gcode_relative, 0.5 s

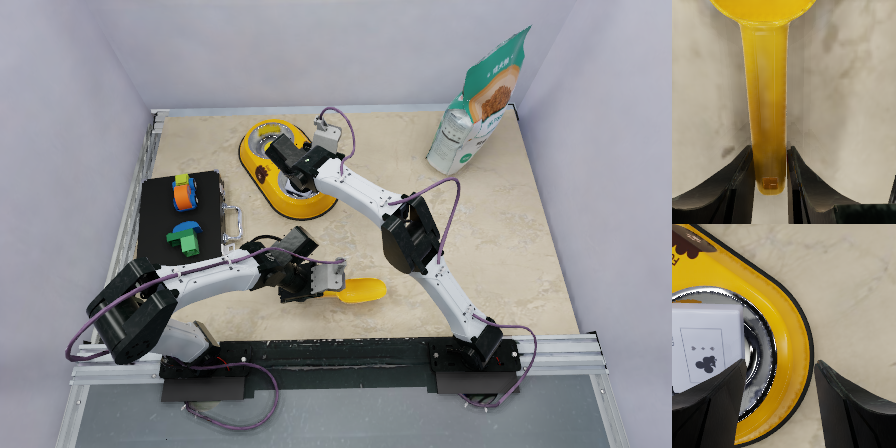R 444 30 99, 70 -28 -66, -37 -93 -1, 52. L 151 87 28, 1 -43 -90, -100 -1 -1, 20. Camera -158 4 979, 46 0 -89, -2 -100 -1

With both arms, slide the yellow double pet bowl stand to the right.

T1 G91 G1 X0.3 Y2.2 Z0.1 A0.4 B0.1 C0.1 S51.7
T2 G91 G1 X0.4 Y0.4 Z0.2 A0.0 B-0.1 C-0.1 S54.0
